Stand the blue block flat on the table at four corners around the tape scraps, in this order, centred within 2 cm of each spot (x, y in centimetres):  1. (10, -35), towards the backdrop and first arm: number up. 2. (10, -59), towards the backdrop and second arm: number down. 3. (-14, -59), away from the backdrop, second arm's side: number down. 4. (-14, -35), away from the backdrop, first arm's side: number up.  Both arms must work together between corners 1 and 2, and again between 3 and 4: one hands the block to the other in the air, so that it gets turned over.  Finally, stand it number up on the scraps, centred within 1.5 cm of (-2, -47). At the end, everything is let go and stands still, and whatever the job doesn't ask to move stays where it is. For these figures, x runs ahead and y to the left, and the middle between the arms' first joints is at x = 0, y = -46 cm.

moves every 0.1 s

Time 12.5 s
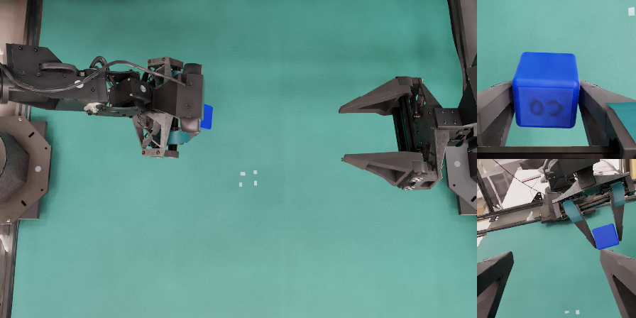C577 R533638285400502501501524597062 L482670302558580512493519402040

R475534500474501502500 L520478477517521465490
R475531500475500502500 L521480476519520465490
R473525499476500503500 L523481475519518465490
R473517499480500504500 L525482475518515465490
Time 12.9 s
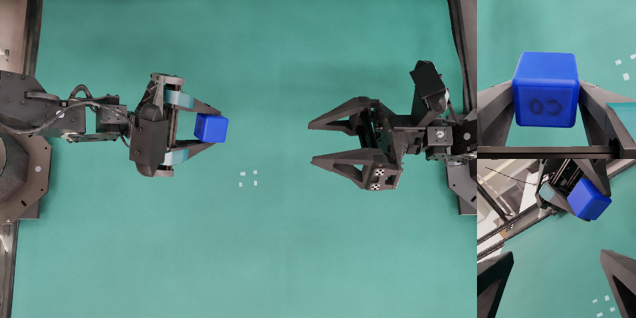C577 R525651285400503501502554584062 L491660295589544509485548414040

R474512499482500504500 L526485474518513465490
R477505499486500504500 L527489476516510470490
R481501499488500503500 L526492478513508474490
R486498499492499503500 L523497485508505482490
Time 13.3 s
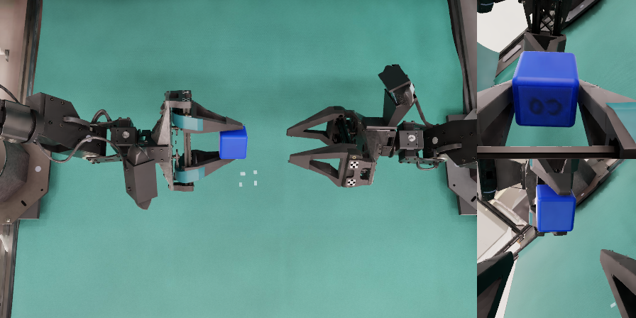C577 R518656285400502501502568573062 L500654288600508504497568427040

R489495499495499503500 L521499491505503487490
R493493498498499503500 L513503494502502494490
R496493499 L506504496
R498493499 L502505497
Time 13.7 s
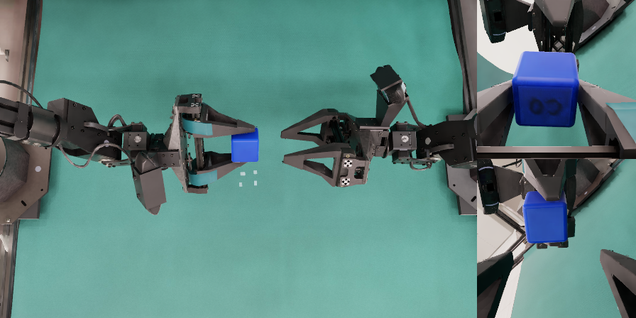C577 R516656285400501500501571571062 L504653287600499502502571429040

R498492499 L502506497
R498493499 L502506496
R498493499 L501506496
R498494499 L501504498
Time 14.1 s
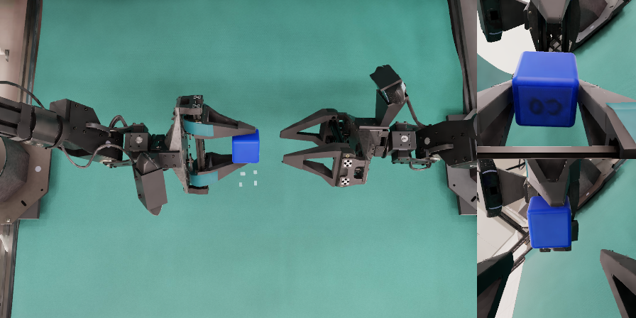C577 R516655285400501500501571571062 L504654287600500502502571429040

R499495499 L501502498
R500496500
R500498500
hold
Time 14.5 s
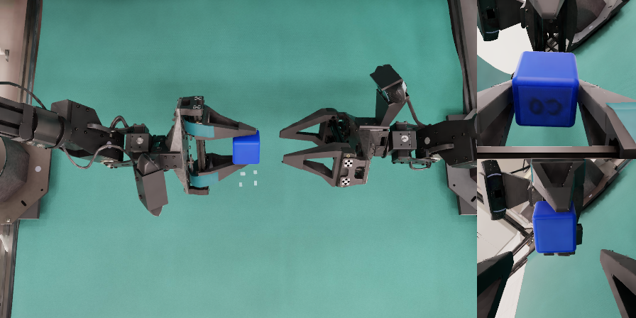C577 R515654285400500500499571571062 L505655287600500502502571429040

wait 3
R494500500
R488500500
R477502500
R469504500
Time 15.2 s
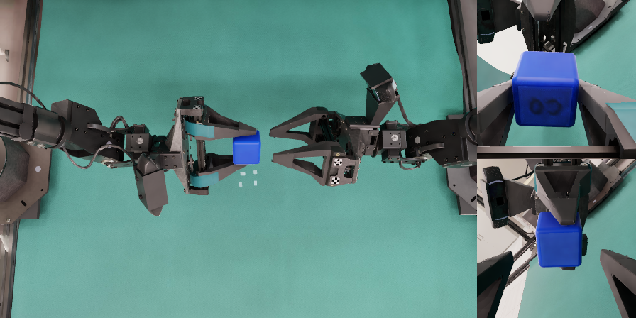C577 R510653285400498500498571571062 L505655287600500502502570429040

R469504500
R472505499
R480504499
R486504499
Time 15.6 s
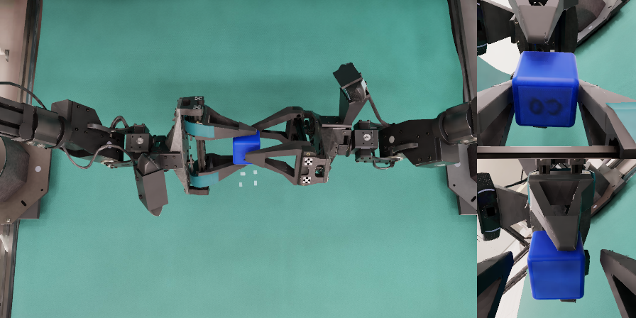C577 R501653285400498500499571571062 L505655287600500502502570429040

R493504499
R497504499
R499504499
R500503499
R500503499
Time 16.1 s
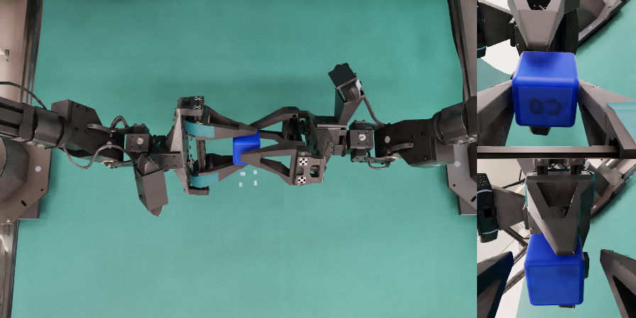C577 R500654285400499500499571571062 L505655287600500502501570429040

R500502499
hold
hold
hold
hold
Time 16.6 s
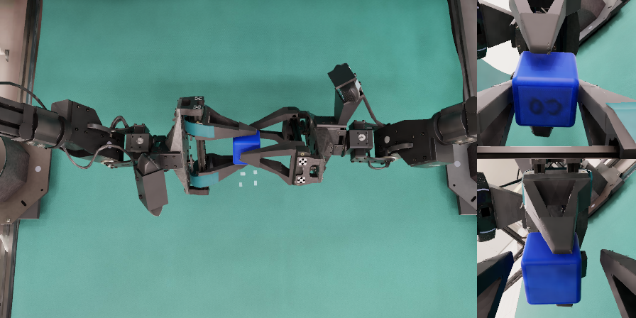C577 R500654285400499500500571571062 L505655287600500502501570429040

R500500499500500500463
R500500499500500500463
R500500499500500500477
R500501500500500499487
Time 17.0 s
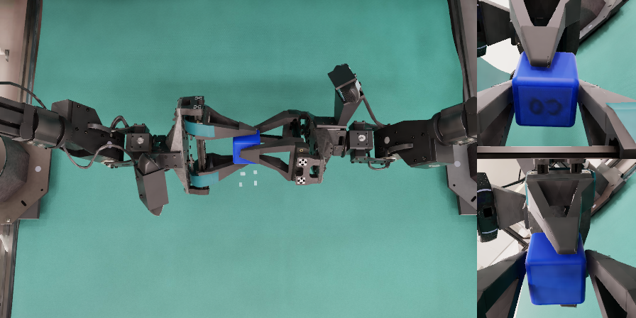C577 R500654285400499500499571571039 L505655287600500502501570429040

R500501500500500499487
R500501500500500499487
L499499499501500500523
L500499499501500500523
L500499499501500500517
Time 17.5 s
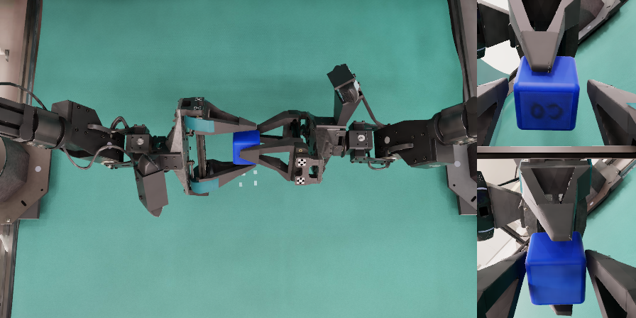C577 R500655285400501500501571571039 L505655286600500501501570429061

hold
hold
hold
hold
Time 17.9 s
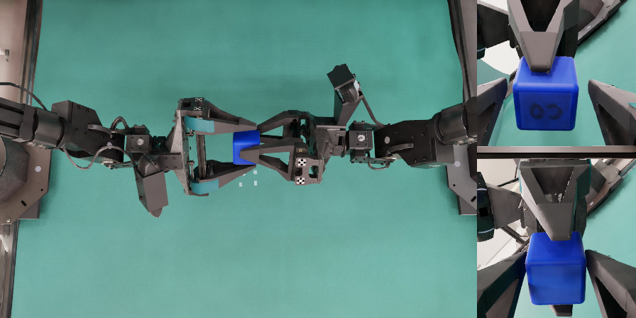C577 R500655285400500500501571571039 L505655286600500501501571429061

R507499501502501499490 L492499501
R514501503504501496490 L484499500
R525507509510502486490 L468500500
R532514514515502476490 L456500499
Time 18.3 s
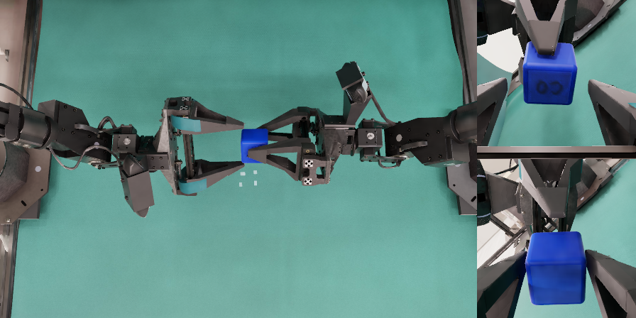C577 R504655286400509502507565576039 L498654286600500502502571429061

R534519521519501468490 L461500499
R535523525522501463490 L470501498
R533525526521498460490 L483504499
R529524524518495459490 L491504500
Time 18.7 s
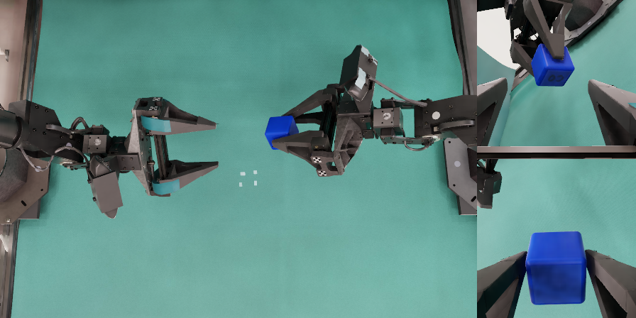C577 R515663293414550508528535589038 L490653286600499502502571429061

R525521525516492459490 L496505500
R524520526515490459490 L497505499
R522521523508489459490 L497505499
R521523524506488459490 L497505500
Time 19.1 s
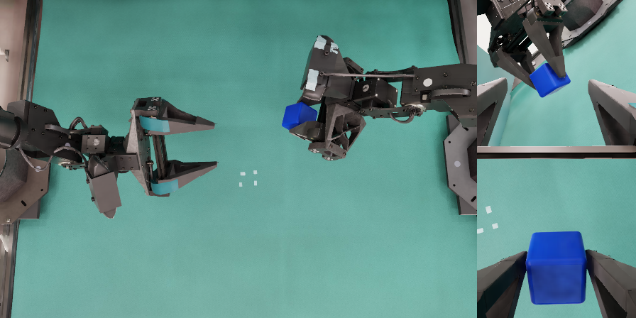C577 R524670302446584510524504597038 L489653286600499502502571429061

R521527524502486460490 L498504500
R520528523500485462490 L499504500
R517530520497487467490 L499503499
R514532516495488471490 L500502500
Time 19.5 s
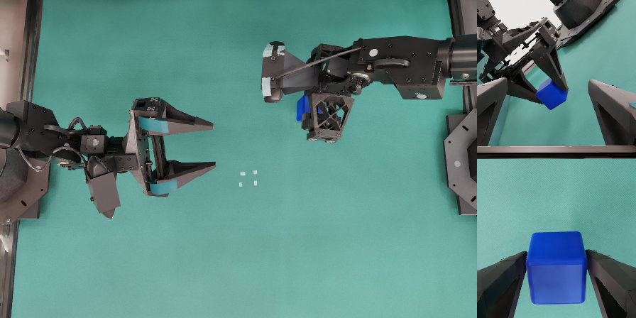C577 R530681308486599504505496600038 L489654286600499502502571429061

R509532511496492481490
R505531507497496489490
R503523504499498495490
R501516503
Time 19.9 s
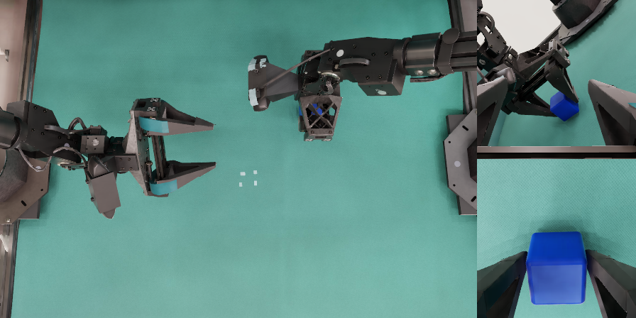C577 R532690310499600501499499600038 L489654286600500502501571429061

R500508503
R501506503
R501505502
R502505502
R502505502499501499525
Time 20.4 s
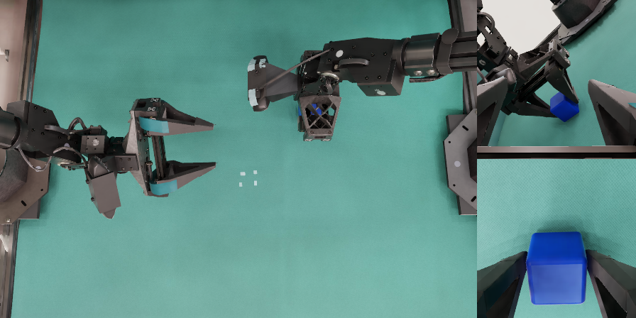C577 R531691310498600501499499600042 L489654286600500502501571429061

R502505502499501499525
R503504502499501499517
R502501501
hold
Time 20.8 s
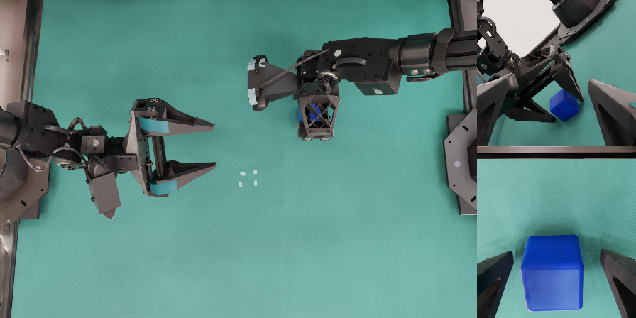C577 R532692311499600500499500600062 L489654286600500502501571429062

hold
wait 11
R500500501500500500463
R500500500500500500463
R500500500500500500477
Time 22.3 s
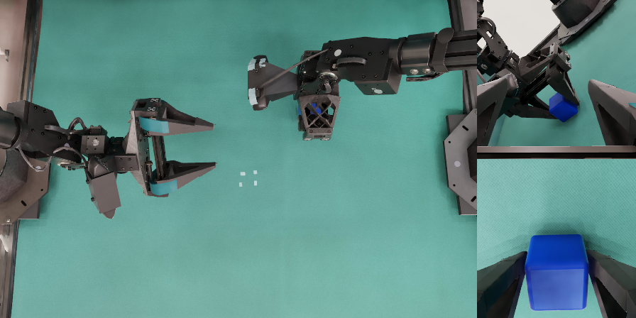C577 R532692311499600500500500600038 L489654286600500502501571429062

R500500500500500500487
R500500500500500500487
R500500500500500500487
R500494500
R500488500
R500477491
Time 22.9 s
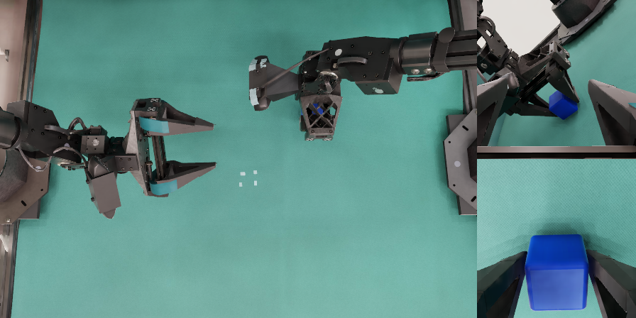C577 R533691310501600500500500600038 L489654286600500502501571429062

R497467482
R495469460
R494475440501499502490
R496485426
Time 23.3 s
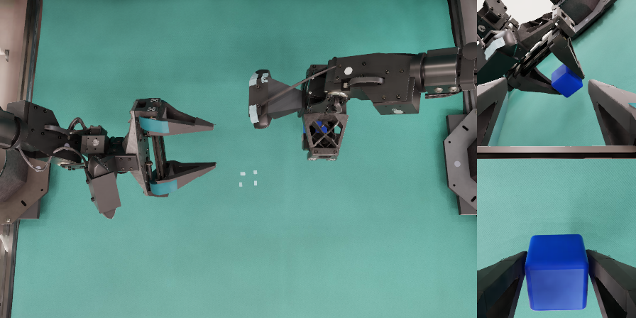C577 R532682297500600500501500600038 L489654286600500502501571429062

R500492422501500501490
R503498423
R504500424500501500490
R503503430
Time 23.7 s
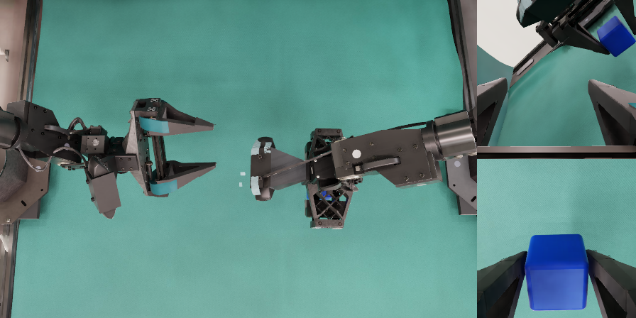C577 R533681270500600500503500600038 L489654286600500502501571429062

R501506436
R498511447500498501490
R497516455500496502490
R497520471500496502490
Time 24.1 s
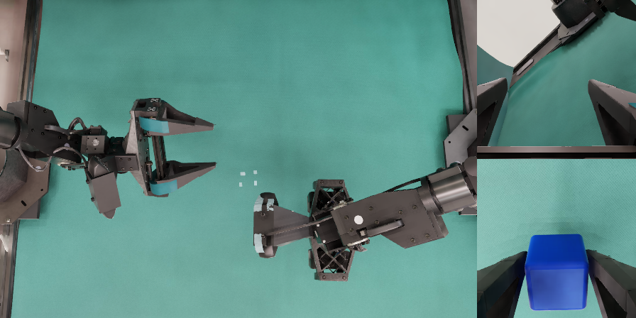C577 R534686253501600500501500600038 L489654286600500502501571429062

R496522483500497502490
R496518493
R497513497
R499507497
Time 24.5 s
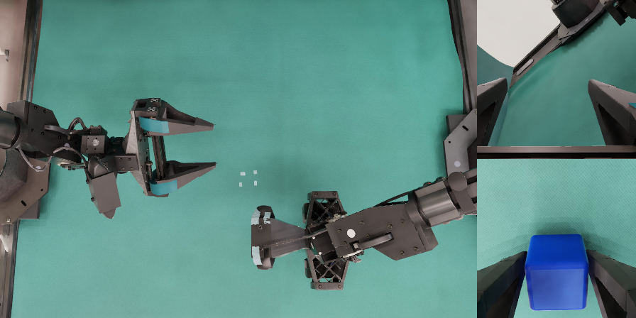C577 R533692250499600499499501600038 L489654286600500502501571429062

R501504498
R501502498501500500525
R502502498501500500525
R501502498501500500518
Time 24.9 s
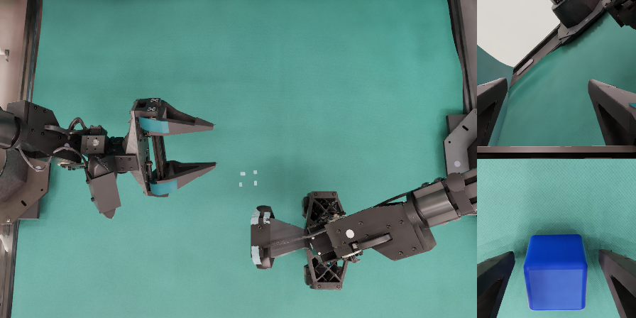C577 R533692250499600500500500600061 L489654286600500502501571429062

R502502498
R501501498
hold
hold
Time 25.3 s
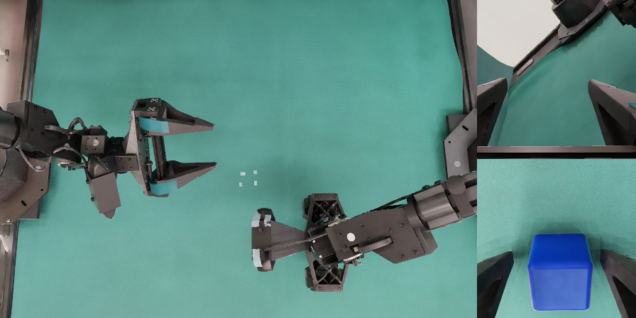C577 R533692250499600500500500600062 L489654286600500502501571429062

hold
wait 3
R500500500500500500463
R500500500500500500463
R500500500500500500476
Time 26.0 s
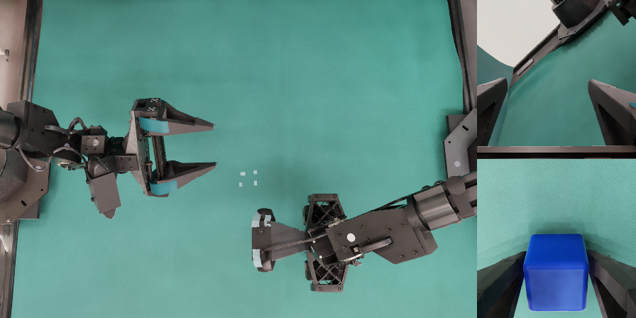C577 R533692249499600500500500600039 L489654286600500502501571429062

R500500500500500500487
R500500500500500500487
R500500500500500500487
R499493501
R499486502499501501490
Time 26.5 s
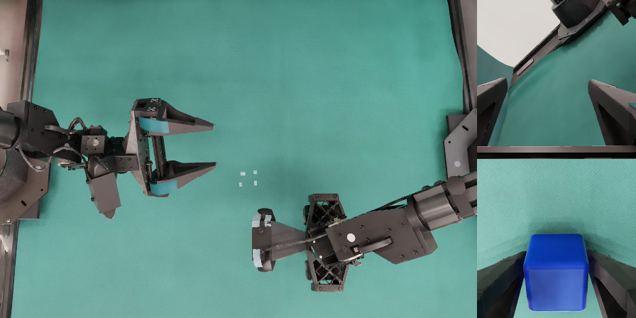C577 R534692250500600501500499600039 L489654286600500502501571429062

R492471509495506511490
R485458515491511521490
R479456524489516529490
R477459530487519534490
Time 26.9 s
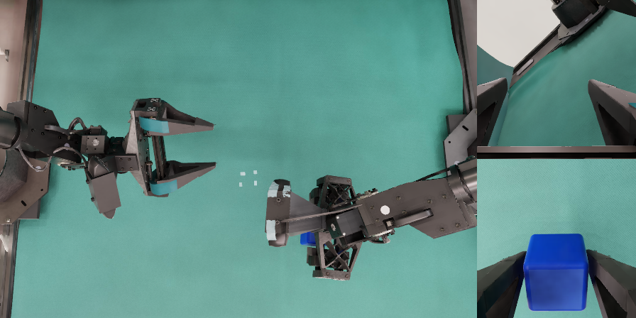C577 R529680254475597492511511599039 L489654286600500502501571429062

R475464532486520536490
R475467532486519537490
R475471532486518538490
R475472532486517538490
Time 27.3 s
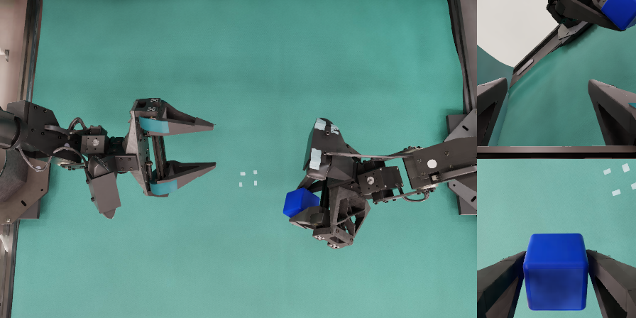C577 R520669264434574487523536590039 L489654286600500502501571429062

R474473533486516539490
R473473534487515539490
R471475535488513539490
R470477536489513538490
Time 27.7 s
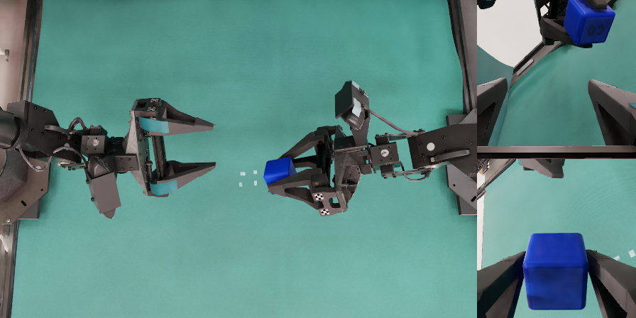C577 R510660275406533492515561578039 L489654286600500502501571429062

R470481533491511533490
R470484530493508527490
R474488520495505519490
R477490514497503514490
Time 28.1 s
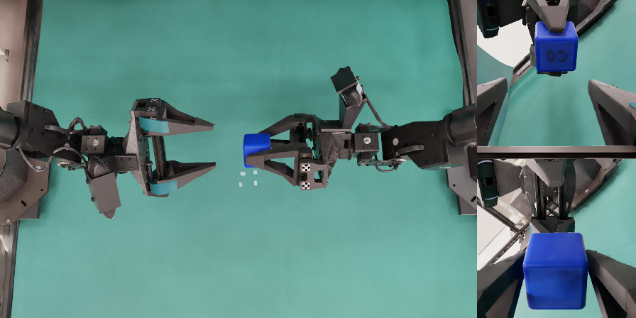C577 R501656284400505499503571571039 L489654286600500502501571429062

R486493507499502508490
R492494505500501504490
R496495504
R497496504
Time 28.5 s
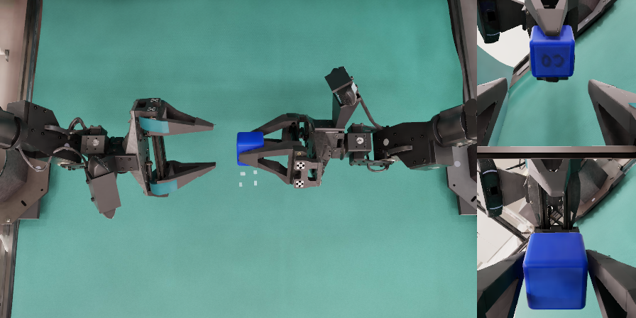C577 R500655284400501499500571570039 L489654286600500502501571429062

R497496504
R497496504
R497497504
R498497503
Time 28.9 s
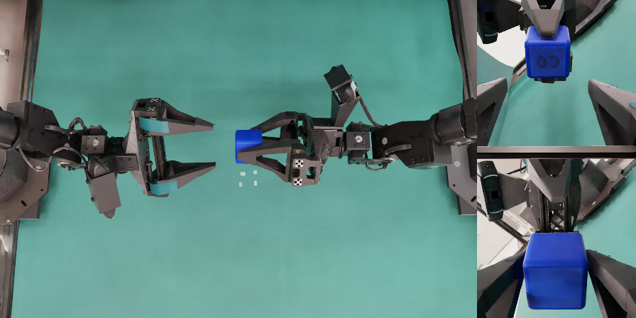C577 R499654285400500500500571570039 L489654286600500502501571429062

R499499501
hold
hold
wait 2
L505500501
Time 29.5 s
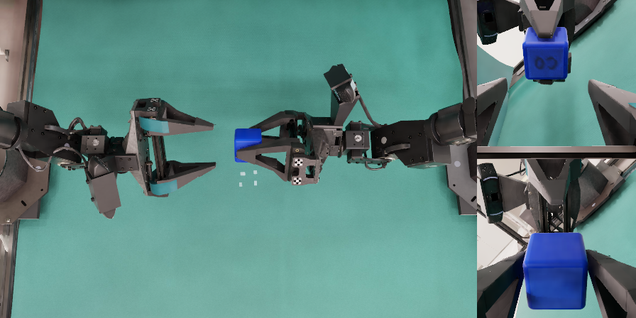C577 R499654285400500500500571570039 L489654286600500502501571430062

L511499502
L523499502
L532499503
L532499504
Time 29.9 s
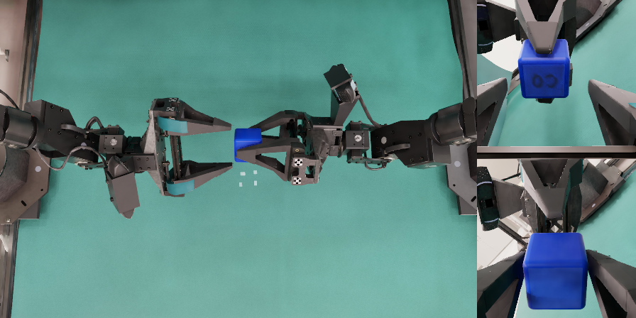C577 R499654285400500500500571570039 L497654286600500501501571430062

L528499503
L520499503
L514499503
L508498503
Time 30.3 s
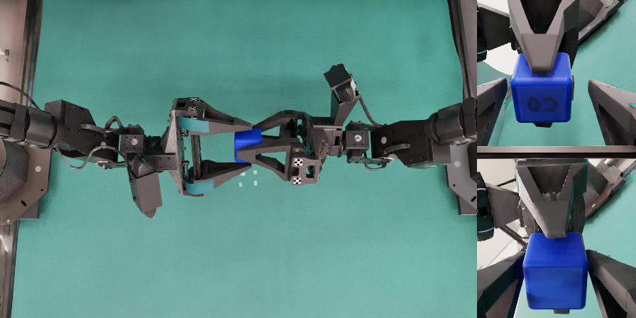C577 R499654285400500500500571570039 L503654286600500501501571430062

L504498503
L502498503
L501497503
L501498503
L501499503
L501498502
